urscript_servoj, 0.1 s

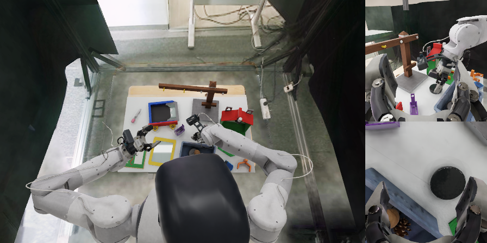R joints -35 -53 9 -99 -27 29 60, 445 -69 72, 36 22 -91, 55 -84 1, 96. L joints 45 -22 5 -103 42 -11 61, 365 152 298, 44 -84 31, -89 -46 0, 84. Camera 29 17 1239, 39 1 -92, 0 -100 -1
servoj([-0.6106, -0.9236, 0.1516, -1.7195, -0.4752, 0.5103, 1.0542]) # right
rq_move(61) # right
servoj([0.7940, -0.3787, 0.0844, -1.7971, 0.7330, -0.1938, 1.0635]) # left
rq_move(85) # left

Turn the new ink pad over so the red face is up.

servoj([-0.6490, -0.8462, 0.1692, -1.7703, -0.4719, 0.5038, 1.0117]) # right
rq_move(59) # right
